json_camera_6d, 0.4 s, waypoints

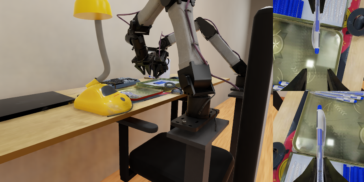R 109 -83 999, -32 81 -49, -87 -5 49, 8. L 53 -95 896, 26 78 57, 87 7 -49, 26. Camera 198, 0 -98 -20
{"right": {"position": [0.109, -0.083, 0.999], "rotation": [-0.373, -0.579, -0.725, -0.872, -0.049, 0.487], "gripper": 0.008}, "left": {"position": [0.053, -0.095, 0.896], "rotation": [0.421, -0.626, 0.656, 0.869, 0.071, -0.490], "gripper": 0.026}}

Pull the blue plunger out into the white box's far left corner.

{"right": {"position": [0.109, -0.093, 0.995], "rotation": [-0.356, -0.593, -0.723, -0.873, -0.064, 0.483], "gripper": 0.000}, "left": {"position": [0.052, -0.096, 0.898], "rotation": [0.422, -0.627, 0.655, 0.871, 0.079, -0.485], "gripper": 0.025}}
